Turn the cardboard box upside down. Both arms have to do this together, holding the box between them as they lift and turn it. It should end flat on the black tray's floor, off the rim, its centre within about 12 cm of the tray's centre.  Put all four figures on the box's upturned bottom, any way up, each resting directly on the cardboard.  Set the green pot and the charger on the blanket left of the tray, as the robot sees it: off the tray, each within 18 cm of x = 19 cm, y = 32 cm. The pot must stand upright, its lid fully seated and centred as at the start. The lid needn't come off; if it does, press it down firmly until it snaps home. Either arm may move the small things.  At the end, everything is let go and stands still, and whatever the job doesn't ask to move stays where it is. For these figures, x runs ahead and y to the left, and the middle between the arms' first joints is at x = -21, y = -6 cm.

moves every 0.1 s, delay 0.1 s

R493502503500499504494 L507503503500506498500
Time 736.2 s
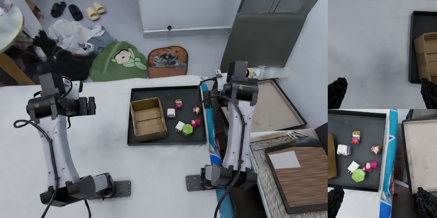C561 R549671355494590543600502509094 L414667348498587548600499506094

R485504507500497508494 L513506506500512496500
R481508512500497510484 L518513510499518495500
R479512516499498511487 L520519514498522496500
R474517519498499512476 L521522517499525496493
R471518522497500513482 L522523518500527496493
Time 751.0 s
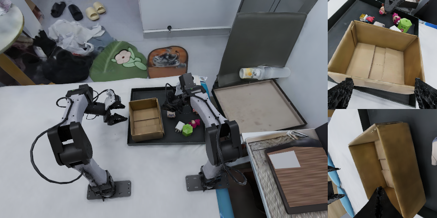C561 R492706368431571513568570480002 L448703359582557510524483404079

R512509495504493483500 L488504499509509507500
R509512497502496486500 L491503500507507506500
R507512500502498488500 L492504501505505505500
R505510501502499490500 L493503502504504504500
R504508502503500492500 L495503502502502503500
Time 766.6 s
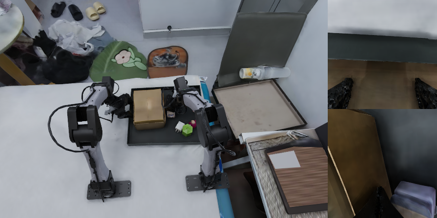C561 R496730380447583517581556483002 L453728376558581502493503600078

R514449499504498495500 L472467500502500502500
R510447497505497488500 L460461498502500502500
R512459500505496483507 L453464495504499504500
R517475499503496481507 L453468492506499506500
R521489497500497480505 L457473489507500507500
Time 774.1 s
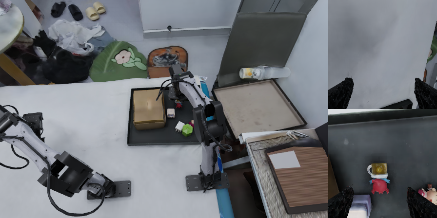C561 R516723390503597525600499491071 L364687334481590540490458590078

R483530507498494506500 L496500501
R485525505498494506500 L497500501
R488523504499495504500 L497500501
R492520504500495502500 L497500501
R494516504501496501500 L497500501
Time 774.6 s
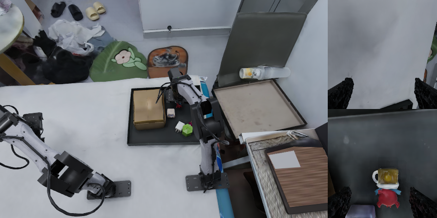C561 R513731391499597523600503493076 L364687333480590540490458590078

R499518503500497499500 L497500501
R502517504501499498500 L497500501
R503513504 L498500501
R505512504501500497500
R507511505502501496500
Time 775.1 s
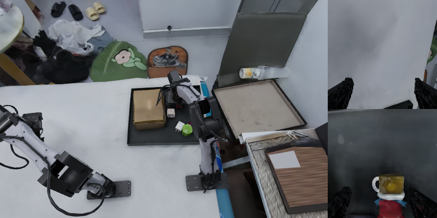C561 R512736391498597524600503493076 L363686334479589540491458590078

R508510505502501495500
R507508504501501496495
R506506503500501497495
R505504503500500497492
R504504503500500497492
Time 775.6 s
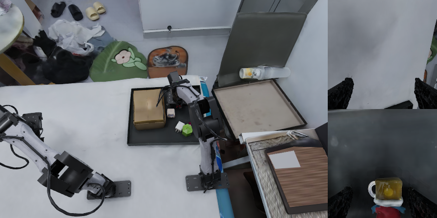C561 R513738392500597525600501493071 L363686334479589540491458590078

R504504503500500497492
R504504503500500498492
R504503503500500498492
R504503503501500498492
R504503503500500498492
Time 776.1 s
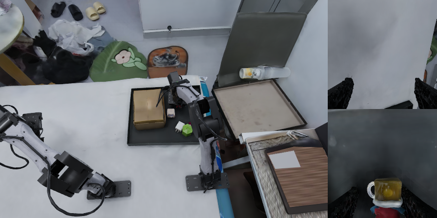C561 R513738392501597525600501493056 L363686334479589540491458590078

R503503503500500498492
R504503502500500498492
R504503502500500498492
R504503502500500498492
R504503502500500498492
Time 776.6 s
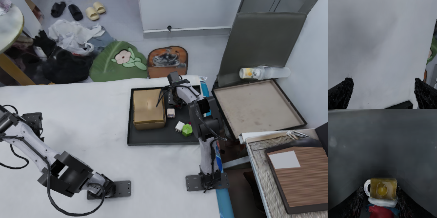C561 R513738392501597525600501493043 L363686334479589540491458590078

R504503502500500498492
R503503502500500498492
R503503502500500498495
R503503502500500498495
R503506502500500498506
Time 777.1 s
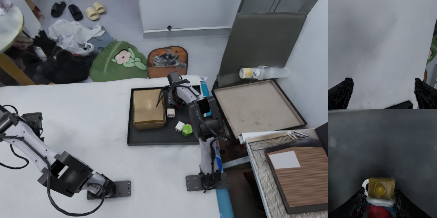C561 R513738392501597525600501493037 L363686334479589540491458590078

R503508502
R503511502
R503513502
R503513502
R503513501
R503513501
R503513501
R503513500
R503513500
R503513500
R503513500
R504490499
R504466497
R505446496
R504427495
R497416491501494502500
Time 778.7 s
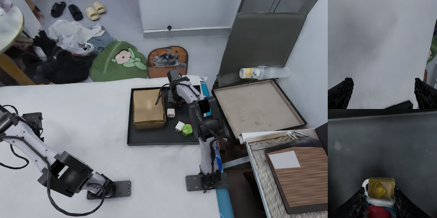C561 R513733393503597525600499492037 L363686334479589540491458590078

R492410485501487505500
R493430483500488505500
R480448482499486504500
R469465481497484503500
R462471483497484502500
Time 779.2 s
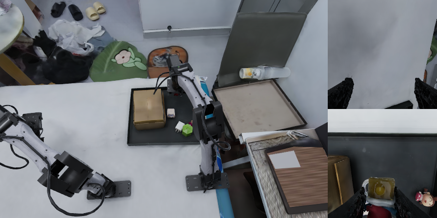C561 R511711394499596528600501501037 L363686334479589540491458590078

R456477486498484503500
R456486488498485502500
R456491488498486502500
R454492491500486500500
R453491494502486499500
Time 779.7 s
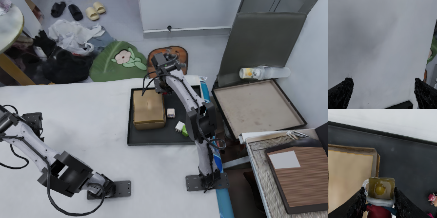C561 R495705392494596529598501517037 L363687334479589540491458590078

R461491497503488498500
R464491499504489499500
R465491501505490500500
R461490502506489501500
R469490501505491502500
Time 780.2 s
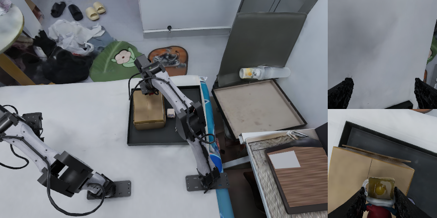C561 R476705393489594532595500533037 L363687334479589540491458590078

R466492497505488505500
R464492495505486508500
R462491496505485510500
R472503497502489506500
R484512500501494502500
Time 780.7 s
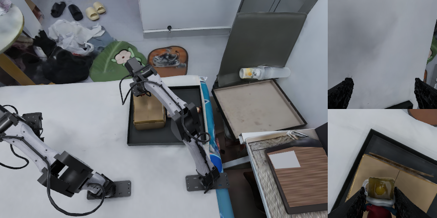C561 R464705392482592535590501544037 L363687334479589540491458590078

R492512502500497501500
R496518503499499500500
R497517503500499500500
R498516504500500499500
R498513505
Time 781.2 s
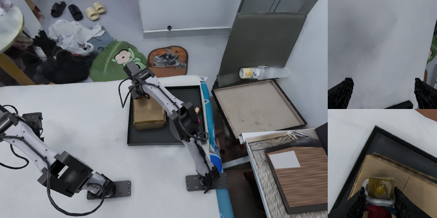C561 R463712392483593533589500546037 L363687334479589540491458590078

R498508505
R498506504
R499507502
R499509502
R499512502
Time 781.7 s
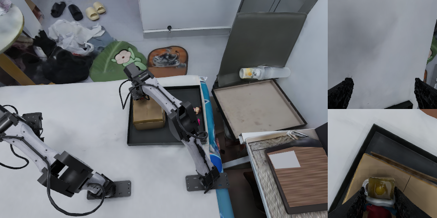C561 R463714392483593534589500545037 L363687334479589540491458590078

R499515502
R499515501
R499515501
R499515501
R499515501
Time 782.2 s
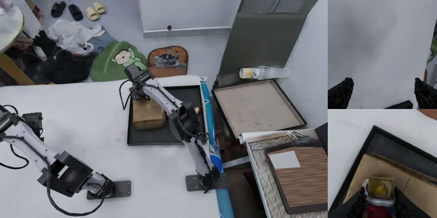C561 R463714393482592535589500545037 L363687334479589540491458590078

R499515501
R500515501
R500515501
R500515501
R500504501
R500493501
R500493501499500499518
R500495499498500499518
R505483493498500498511
R507471490
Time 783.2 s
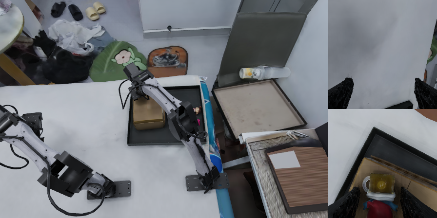C561 R462714393483592535589499545054 L363687334479589540491458590078

R518453492501505501500
R529441493502511504500
R541451486497512503500
R548457481494512503500
R550465478492511503500
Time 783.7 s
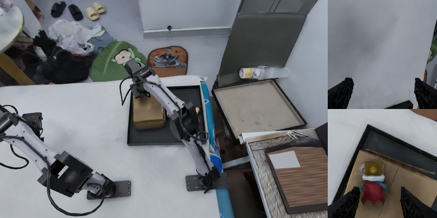C561 R466708392486593533591499541054 L363687334479589540491458590078

R550473480494510504500
R547479483497508505500
R538479488500506506500
R535475492503506507505
R534473494505505508505
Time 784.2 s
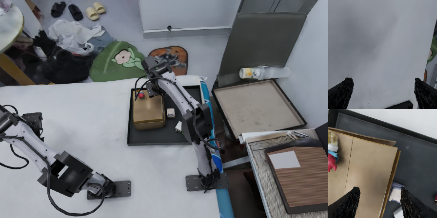C561 R486704387493596527596499528054 L363687334479589540491458590078

R536475491504505507500
R539476490504505506505
R540476491504505506505
R539479490504504506500
R539480490504504505505
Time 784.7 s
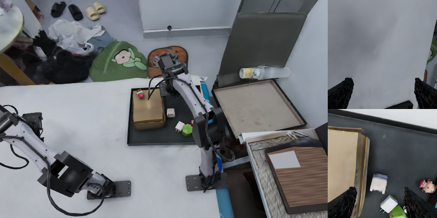C561 R503703385495596527598500518062 L363687334479589540491458590078

R539482489504504505505
R537482489504503505500
R538486489503503505505
R537489489503503506505
R533491489503503506500
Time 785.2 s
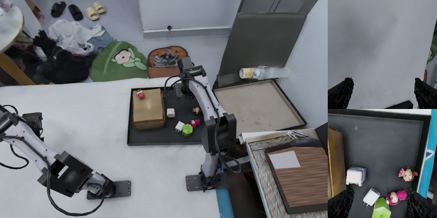C561 R523703381498597526600501506070 L363687334479589540491458590078

R531497490504503505500
R530500492504503504500
R531504494505504504500
R521498498506503504500
R509502500506501503500
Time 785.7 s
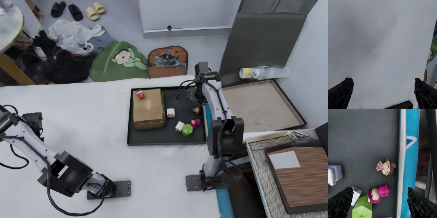C561 R538710377500598522600501496071 L363687334479589540491458590078

R499504502506499503500
R497508502505499502500
R496507502505499502500
R496504504505500502500
R496502504504500502500
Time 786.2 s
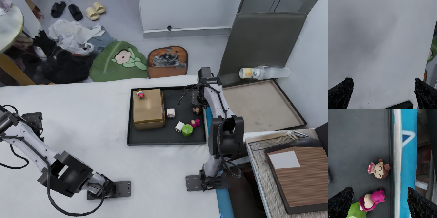C561 R541717377501598521600501493071 L363687334479589540491458590078

R496501504504500501500
R497502502503500501500
R497504500502499500500
R497505500
R497505501502499499500
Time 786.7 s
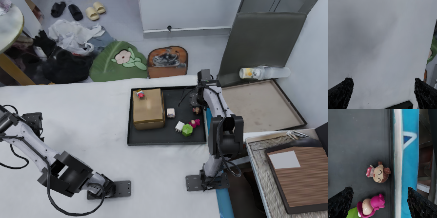C561 R541720377501597523600501494071 L363687334479589540491458590078

R497504501
R497501501
R497499501
R497498500
R497498500
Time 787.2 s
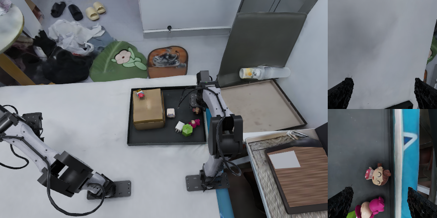C561 R541722378502597524600499494071 L363687334479589540491458590078

R497499499
R497499499
R497499499
R497499499
R497498499
R497498499
R497498500
R498498500
R498498499
R498498500
R498498500
R498497500
R498498500
R498498500
R498498500
R498498500
R498498500
R498498500
R498498500
R498498499
R498498499
R498507499500498500507
R497516500499496500507
R496527499498496500505
R496533501498496500500
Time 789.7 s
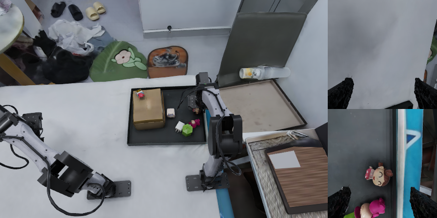C561 R540725377502597524600499495077 L363687334479589540491458590078

R496527502499497500500
R497523503
R498518505
R499515505
R499515504500499501500
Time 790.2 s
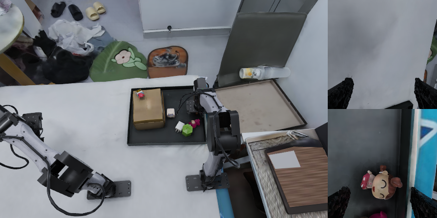C561 R540734376502598522600498496078 L363687334479589540491458590078

R499514503
R499512502
R499512500500500501500
R499512501
R499509501500501501495
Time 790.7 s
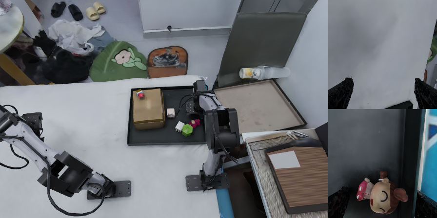C561 R540739376503597522600498496078 L363687334479589540491458590078

R499507501499501501495
R499507501499501501492
R501507500499501501492
R502507500499501500492
R502507500499501500492
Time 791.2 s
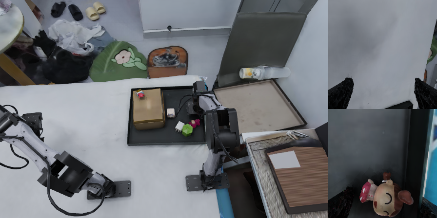C561 R539739377501597523600500497068 L363687334479589540491458590078

R502507500499501500495
R501507500499501500492
R500507499499501500492
R500507499499501500495
R499507499499500500492
